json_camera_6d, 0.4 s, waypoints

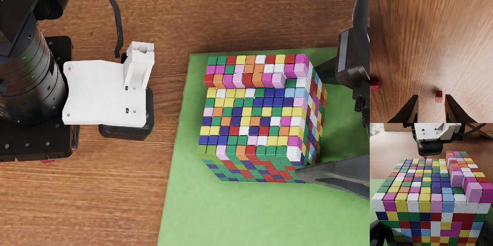R 105 1 757, -86 7 51, 16 -91 38, 81. L -116 14 851, 8 41 91, 4 91 -42, 25. Camera 698, -37 -41 -83
{"right": {"position": [0.105, 0.001, 0.757], "rotation": [-0.487, -0.411, -0.771, 0.158, -0.909, 0.385], "gripper": 0.081}, "left": {"position": [-0.116, 0.014, 0.851], "rotation": [0.996, -0.072, -0.055, 0.042, 0.908, -0.417], "gripper": 0.025}}

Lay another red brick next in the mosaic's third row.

{"right": {"position": [0.105, 0.000, 0.757], "rotation": [-0.482, -0.422, -0.768, 0.158, -0.904, 0.397], "gripper": 0.078}, "left": {"position": [-0.115, 0.023, 0.859], "rotation": [0.998, -0.057, -0.041, 0.032, 0.891, -0.454], "gripper": 0.025}}
